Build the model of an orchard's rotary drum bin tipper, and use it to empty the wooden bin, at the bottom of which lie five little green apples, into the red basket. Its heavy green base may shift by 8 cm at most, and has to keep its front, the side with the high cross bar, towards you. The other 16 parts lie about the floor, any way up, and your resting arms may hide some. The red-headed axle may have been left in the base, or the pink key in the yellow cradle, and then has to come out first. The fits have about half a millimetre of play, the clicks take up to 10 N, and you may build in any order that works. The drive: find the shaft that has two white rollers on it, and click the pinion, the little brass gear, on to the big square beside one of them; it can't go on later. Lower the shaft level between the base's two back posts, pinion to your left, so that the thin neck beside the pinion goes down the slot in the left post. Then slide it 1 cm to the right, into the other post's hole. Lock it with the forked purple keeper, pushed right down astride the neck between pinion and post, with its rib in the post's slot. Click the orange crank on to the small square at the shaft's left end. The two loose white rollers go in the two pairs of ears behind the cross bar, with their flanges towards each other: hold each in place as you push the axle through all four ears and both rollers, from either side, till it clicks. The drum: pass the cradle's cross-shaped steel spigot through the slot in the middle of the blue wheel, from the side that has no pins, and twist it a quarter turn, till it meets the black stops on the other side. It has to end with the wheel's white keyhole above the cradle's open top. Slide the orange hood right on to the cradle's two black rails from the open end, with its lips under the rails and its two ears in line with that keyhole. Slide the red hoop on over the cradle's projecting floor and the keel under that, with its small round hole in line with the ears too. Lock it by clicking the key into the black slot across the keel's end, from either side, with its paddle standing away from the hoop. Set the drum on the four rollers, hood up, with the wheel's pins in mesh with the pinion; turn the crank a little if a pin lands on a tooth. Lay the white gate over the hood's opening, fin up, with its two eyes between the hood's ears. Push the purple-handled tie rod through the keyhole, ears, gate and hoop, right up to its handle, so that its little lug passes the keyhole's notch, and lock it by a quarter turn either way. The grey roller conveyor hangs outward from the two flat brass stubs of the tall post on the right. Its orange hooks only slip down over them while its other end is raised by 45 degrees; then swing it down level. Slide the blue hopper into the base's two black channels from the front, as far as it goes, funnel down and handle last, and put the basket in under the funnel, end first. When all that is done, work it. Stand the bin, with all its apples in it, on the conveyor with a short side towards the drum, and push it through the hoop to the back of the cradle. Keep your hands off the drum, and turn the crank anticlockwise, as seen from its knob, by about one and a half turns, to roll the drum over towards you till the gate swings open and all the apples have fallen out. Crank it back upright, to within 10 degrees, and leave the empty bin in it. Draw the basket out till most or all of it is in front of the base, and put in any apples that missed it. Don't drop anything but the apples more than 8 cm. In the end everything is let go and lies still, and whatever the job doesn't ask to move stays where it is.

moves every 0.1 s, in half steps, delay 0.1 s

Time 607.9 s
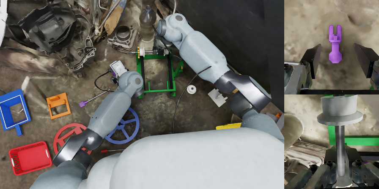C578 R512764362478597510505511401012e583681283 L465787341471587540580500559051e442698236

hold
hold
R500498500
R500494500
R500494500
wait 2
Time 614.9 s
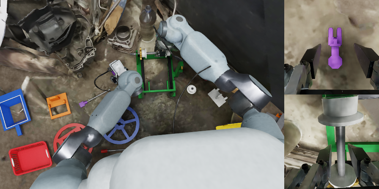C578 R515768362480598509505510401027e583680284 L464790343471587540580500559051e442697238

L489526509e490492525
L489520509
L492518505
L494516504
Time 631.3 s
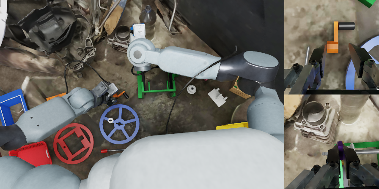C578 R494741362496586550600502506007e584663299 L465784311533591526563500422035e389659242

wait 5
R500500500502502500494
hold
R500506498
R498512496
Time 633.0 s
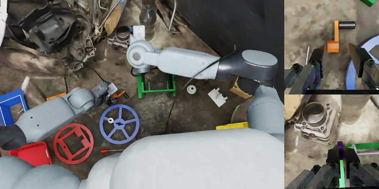C578 R494743363495585552600503505007e583662300 L465784311532591526563500423035e389659243

R500500500
hold
hold
hold
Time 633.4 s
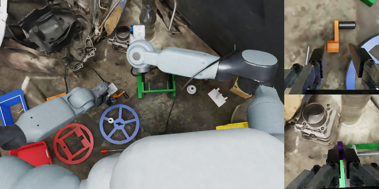C578 R494743363495586552600503505007e583662300 L465784311532591526563500423035e389659243

R500498500
R500494500
R500496500
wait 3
R502496496506500500494
R504496494510502501494
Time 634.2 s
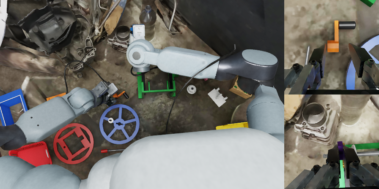C578 R494742364495585552600502505007e583662300 L465784311532591526563500423035e389659243

R505506488
R501510492
R502508498
R502510500
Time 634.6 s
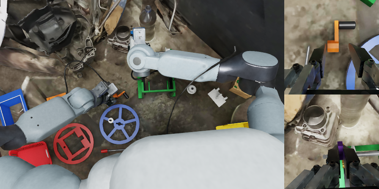C578 R494742363496583555600503504007e584662299 L465784311532591526563500423035e389659243

R502512498
R502512498
R500516498e498494504
R502522496e498496504
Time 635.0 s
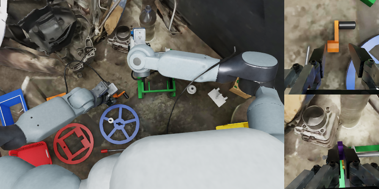C578 R494743364495583556600503504007e584663299 L465784311532591526563500423035e389659243

R500500500500500500494
R500500500
hold
hold
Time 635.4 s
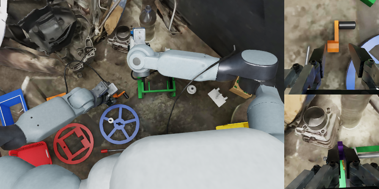C578 R494743364495583556600503504007e583662300 L465784311532591526563500423035e389659243

hold
hold
R500498500
R500494500
R500494500
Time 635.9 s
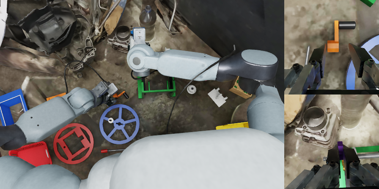C578 R494743364495583556600503504007e583661300 L465784311532591526563500423035e389659243

hold
hold
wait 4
R502500494
R503500490
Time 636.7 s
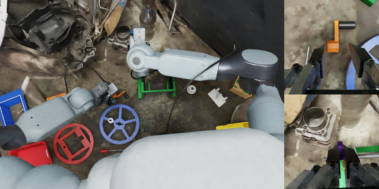C578 R494742364495583556600503504007e584661300 L465784311532591526563500423035e389659243

R503504492
R500508494
R500512496
R500512498
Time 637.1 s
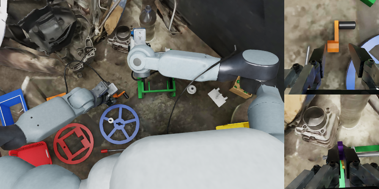C578 R494742363495583556600503504007e584661300 L465784311532591526563500423035e389659243

R500512498
R500512498e492494505
R498514498e492496505
R500514500
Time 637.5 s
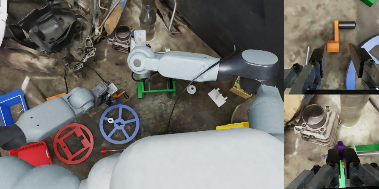C578 R494744363495583556600503504007e584661300 L465784311532591526563500423035e389659243

R500516498
R500518496
R501520492
R503520490
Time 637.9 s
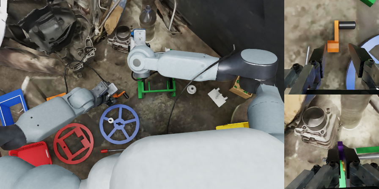C578 R494744364495582557600504504007e583661301 L465784311532591526563500423035e389659243

R503522488
R503524486
R503530486
R501534484
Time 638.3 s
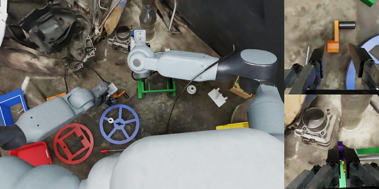C578 R494745365495582558600504504007e583661301 L465784311532591526563500423035e389659243

R503530482494500496494
R500500500500500500494
R500500500
R500504498
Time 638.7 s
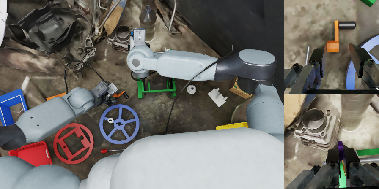C578 R494745366495581558600504503007e582661301 L465784311532591526563500423035e389659243

R500504498
R500504498
R500504498
R500504494494500498494
R501504488490500495494
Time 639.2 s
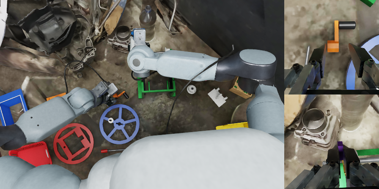C578 R494745366495581558600504503007e583661301 L465784311532591526563500423035e389659243

R501508490494500496494
R501514492
R501516492
R501518490
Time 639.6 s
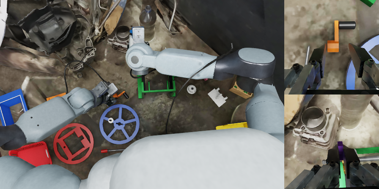C578 R494745366496583556600502503007e581661301 L465784311532591526563500423035e389659243

R501518490
R503520488
R503526486
R503532486
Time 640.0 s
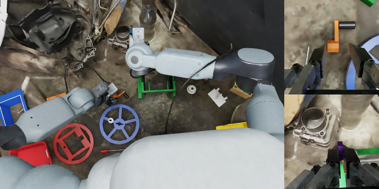C578 R493746367496582556600502503007e581661301 L465784311532591526563500423035e389659243

R503530484
R500500500500500500494
R500500500
R500504498
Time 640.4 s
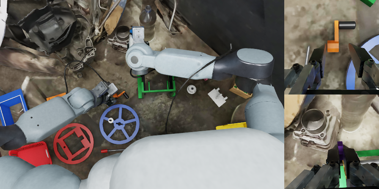C578 R493746368496582557600503503007e581661301 L465784311532591526563500423035e389659243

R500504498
R500504498
R500504496
R500500496
R500496496
R500496496
hold
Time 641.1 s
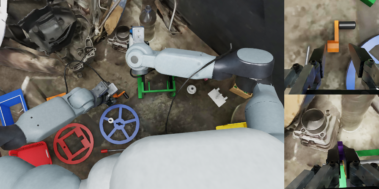C578 R493746367496582557600503503007e581661301 L465784311532591526563500423035e389659243

hold
hold
hold
hold
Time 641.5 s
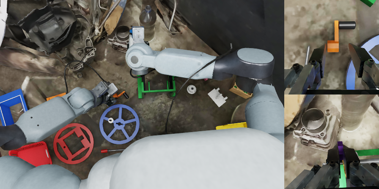C578 R493746367496582557600502503007e581661301 L465784311532591526563500423035e389659243

hold
R500500496
R503500490498500500494
R503500490
R503502488496500500494
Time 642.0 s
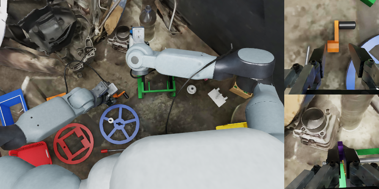C578 R493745366496583556600502503007e581661301 L465784311532591526563500423035e389659243

R503502484
R503504486
R501506484496500500494
R502508480494500500494
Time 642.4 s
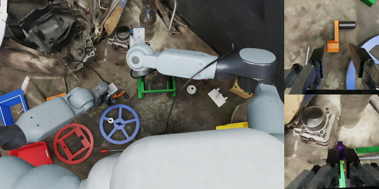C578 R494745365496583556600502503007e582661301 L465784311532591526563500423035e389659243

R502508480
R501514484
R501520484
R501522486
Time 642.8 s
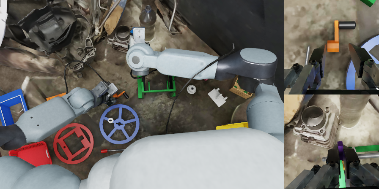C578 R494744364496583555600503503007e582661301 L465784311532591526563500423035e389659243

R503524486
R503526484
R503526482
R504532480e496500500
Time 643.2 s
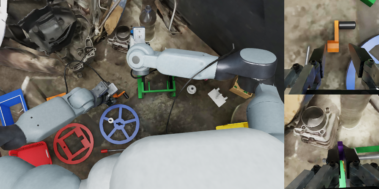C578 R494744365496583555600503503007e582661301 L465784311532591526563500423035e389659243

R504536480e496502500
R504534478494498498494
R500500500500500500494
R500500500
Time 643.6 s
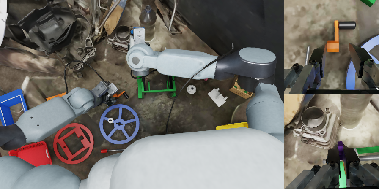C578 R494745365496583556600503503007e582660302 L465784311532591526563500423035e389659243

R500504498
R500504498
R500504498
R496500498
R494496496
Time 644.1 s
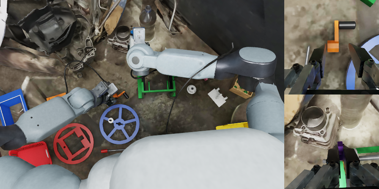C578 R494745365496583556600503503007e582660302 L465784311532591526563500423035e389659243

R495498492492498497494
R495500486488496497494
R495502484486498497494
R498506480484498495494
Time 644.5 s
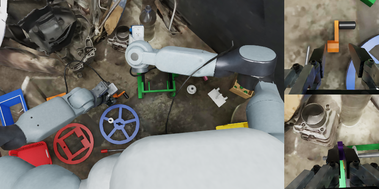C578 R493744364497586551600502504007e581659303 L465784311532591526563500423035e389659243

R497508484490498497494
R499512488
R499512490
R499512490
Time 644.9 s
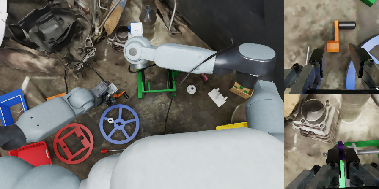C578 R493744363498588548600500504007e580658303 L465784311532591526563500423035e389659243

R499512490
R499512490
R499512490
R499512490
R497508488496498500494
R495506486494498500494
R495510484494498500494
R493512485
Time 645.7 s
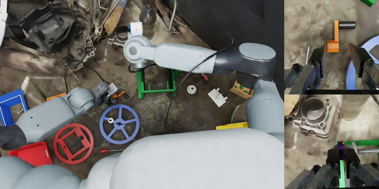C578 R493743363498588547600500505007e580657304 L465784311532591526563500423035e389659243

R495518486
R497522486
R503524486e500498502
R505528484e500496502
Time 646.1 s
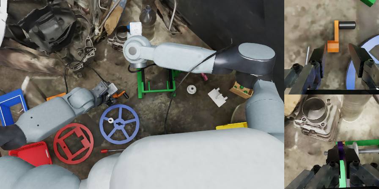C578 R492744363497588547600501505007e580657304 L465784311532591526563500423035e389659243

R500500500500500500494
R500500500
hold
R500504498
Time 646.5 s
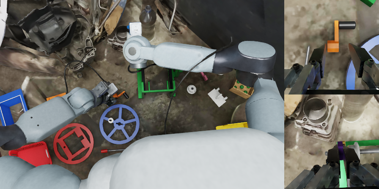C578 R492744363497588547600501505007e579656305 L465784311532591526563500423035e389659243

R502504500
R502504500
R506504500
R510502501
R510500501
R508498501
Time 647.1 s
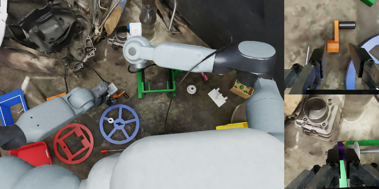C578 R492744363496588547600501505007e580656305 L465784311532591526563500423035e389659243

R502496498
R500494500
R496492500
R494490502
